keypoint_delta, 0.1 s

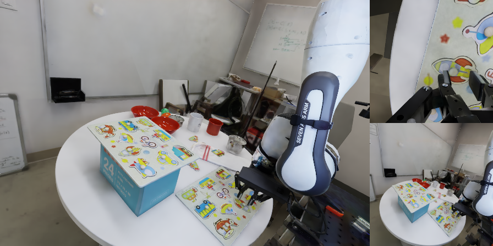R 330 450 455, 3 100 8, -87 -1 49, 31. Camera 485, 10 42 90, 97 -24 0

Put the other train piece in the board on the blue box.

R497465539495499494506500494
